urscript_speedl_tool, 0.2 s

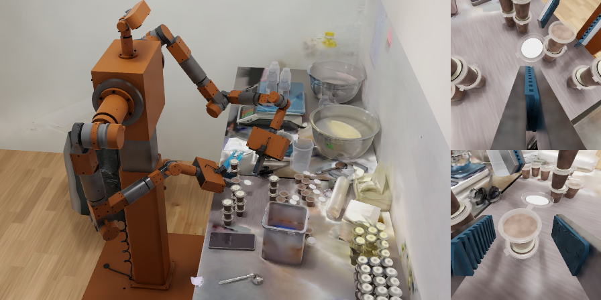R 32 1240 1594, 85 46 25, 28 1 -96, 56. L 126 1215 1635, -39 76 -53, -81 0 59, 0. Camera 1309, 0 56 83, 100 0 0

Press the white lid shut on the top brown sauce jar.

speedl(in_tool([-0.024, 0.002, 0.026, 0.05, 0.68, -0.05]), a=5) # right
rq_move(92) # right
speedl(in_tool([-0.004, -0.003, 0.020, -0.01, 0.05, -0.01]), a=5) # left
rq_move(255) # left
